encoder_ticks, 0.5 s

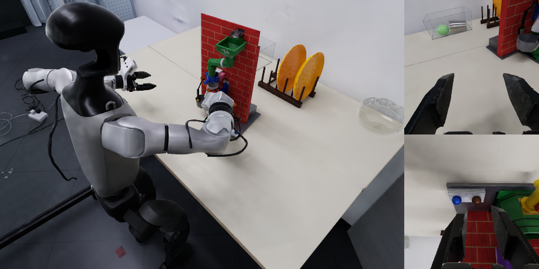R joints -77 -46 70 12 -59 -41 47, 367 -80 50, 49 11 -87, -21 98 0, 27. L joints 36 68 12 -35 -52 -2 9, 261 230 121, 95 -19 -26, -23 -96 -14, 60. Camera -118 -534 683, 44 54 -72, 77 -64 0
1167,1523,2840,2186,1377,1580,2588,27,2462,2819,2181,1653,1455,2022,2147,60

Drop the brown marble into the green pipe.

1173,1557,2858,2248,1330,1586,2531,27,2462,2819,2181,1653,1455,2022,2147,60
